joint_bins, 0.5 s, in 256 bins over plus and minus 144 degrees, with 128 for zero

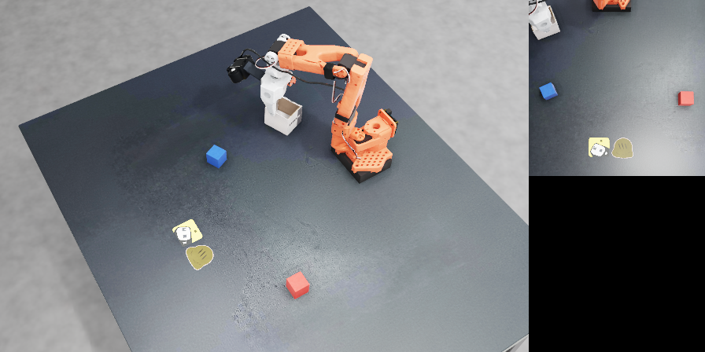R joints 59 -5 18 78 -92, 89 -157 76, 1 0 -100, 89 45 1, 75. Camera 571 583 1049, -31 -50 -81, -85 52 0

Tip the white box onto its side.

129 128 127 128 128 166
